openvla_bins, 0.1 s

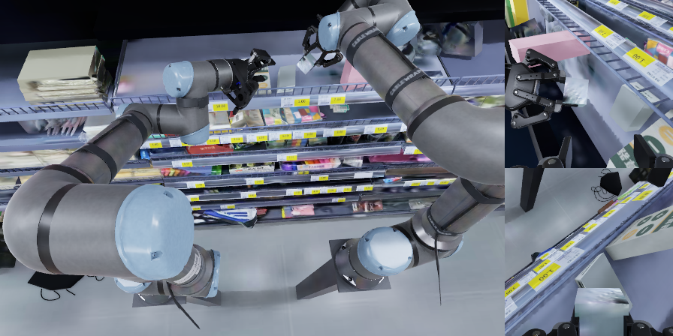R 176 -337 906, -49 39 78, -73 -67 -12, 37. L 43 -289 842, 69 -29 66, -46 53 72, 59. Camera 764, -1 -46 -89

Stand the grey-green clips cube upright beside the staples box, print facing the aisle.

128 128 127 127 129 134 0 136 125 131 135 127 129 170
